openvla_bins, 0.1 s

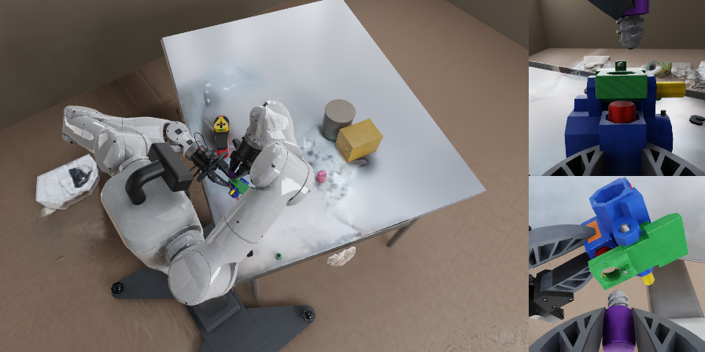R -105 -7 1147, -46 63 62, 48 77 -42, 19. L -121 24 1238, 76 65 -9, -63 69 -36, 25. Camera 1199, 0 -51 -86

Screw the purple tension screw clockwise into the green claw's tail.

128 128 129 129 128 125 0 128 128 128 128 128 128 0
